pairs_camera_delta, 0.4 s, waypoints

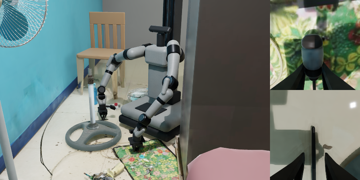R -272 242 2257, 0 94 34, 31 32 -89, 32. L 6 406 1812, -5 86 50, 95 -11 29, 25. Camera 1021, 0 -94 -34

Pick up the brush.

R: position x=-3 y=+6 z=+9 rotation rx=+0.6 ry=-0.2 rz=+0.6 grip=+1 | L: position x=+0 y=+0 z=+0 rotation rx=+0.1 ry=-0.1 rz=+0.0 grip=-25
